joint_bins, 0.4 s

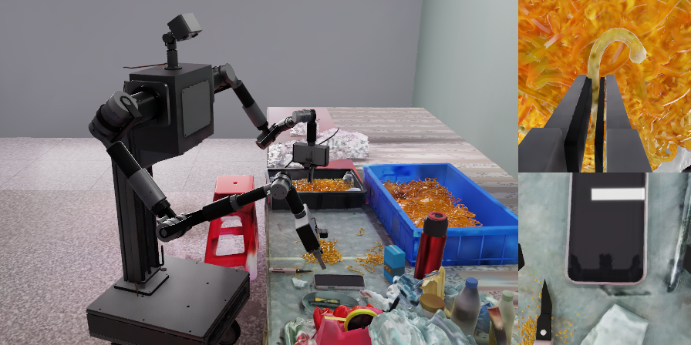R joints 134 -83 -97 -73 17 92 -12, 654 -276 92, 40 14 -90, 32 -95 0, 82. L joints -113 -64 131 -116 -37 113 44, 445 367 98, 0 0 -100, -100 9 0, 4. Camera 959 -1672 896, -33 88 -34, 94 35 0

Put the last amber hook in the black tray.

128 128 128 128 128 128 128 255 129 129 128 128 128 128 128 78
